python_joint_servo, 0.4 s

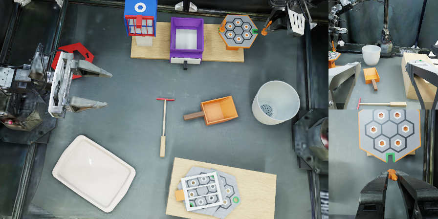R joints -71 1 23 33 60 -90, 317 -255 124, -2 49 -87, 100 6 1, 8. L joints 2 -56 72 1 -15 -4, 9 177 272, 2 -100 -3, -100 -2 6, 65. Camera -225 24 916, 29 2 -96, 10 -99 1
right.servo_j([-1.238, 0.024, 0.405, 0.581, 1.045, -1.576])
right.gripper.move(0.008)
left.servo_j([0.033, -0.978, 1.251, 0.013, -0.254, -0.068])
left.gripper.move(0.065)

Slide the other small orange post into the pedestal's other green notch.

right.servo_j([-1.233, 0.032, 0.399, 0.592, 1.050, -1.582])
right.gripper.move(0.000)
